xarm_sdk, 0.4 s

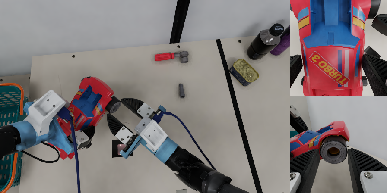R 328 17 185, 73 68 -7, 68 -73 0, 45. L 322 136 174, 38 -42 -82, -74 -68 1, 94. Camera 169 -44 723, 33 -3 -94, -11 -99 -1
right.set_servo_cartesian([327.7, 17.1, 185.1, -179.8, -86.3, 42.9])
right.set_gripper_position(396)
left.set_servo_cartesian([321.6, 136.0, 174.2, 179.4, -34.7, -47.1])
left.set_gripper_position(835)

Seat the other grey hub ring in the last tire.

right.set_servo_cartesian([333.9, 22.0, 185.0, -179.2, -86.2, 42.5])
right.set_gripper_position(241)
left.set_gripper_position(473)
